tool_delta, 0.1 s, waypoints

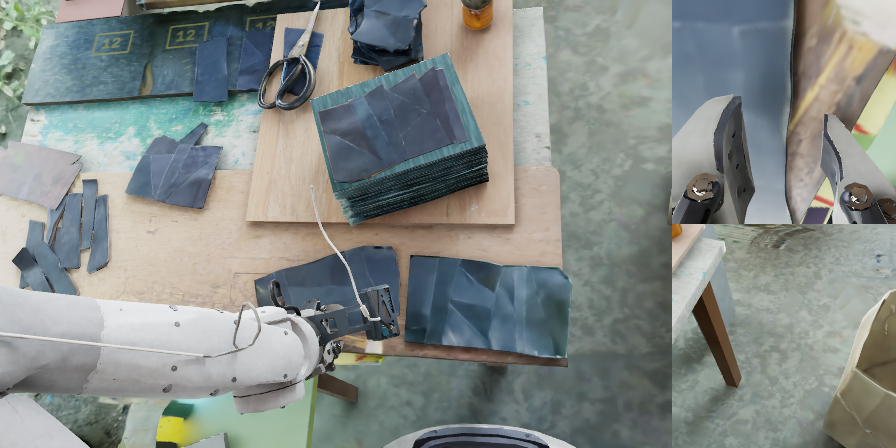R 362 576 278, -19 24 95, 98 -1 20, 126. L -220 850 164, 9 95 29, 18 28 -94, 31. Camera 867, -23 91 35, 97 25 0

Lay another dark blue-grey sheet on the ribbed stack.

L500500500500500500501
